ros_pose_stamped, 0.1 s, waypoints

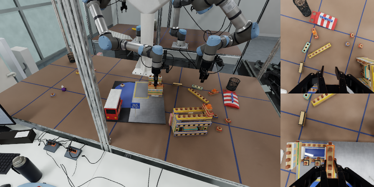R 438 196 135, 0 1 -100, 97 22 0, 31. L 409 547 228, 0 0 -100, 97 23 0, 46. Camera 1442 365 842, -75 -23 -62, -29 96 0
right_pose: {position: {x: 0.4379, y: 0.1960, z: 0.1355}, orientation: {x: -0.623, y: -0.782, z: -0.002, w: 0.004}}
right_gripper: {position: 0.0313}
left_pose: {position: {x: 0.4089, y: 0.5466, z: 0.2282}, orientation: {x: -0.621, y: -0.784, z: 0.000, w: 0.002}}
left_gripper: {position: 0.0457}

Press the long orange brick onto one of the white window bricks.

right_pose: {position: {x: 0.4362, y: 0.1938, z: 0.1266}, orientation: {x: -0.621, y: -0.784, z: 0.001, w: 0.004}}
right_gripper: {position: 0.0000}
left_pose: {position: {x: 0.4094, y: 0.5466, z: 0.2279}, orientation: {x: -0.621, y: -0.784, z: 0.000, w: 0.003}}
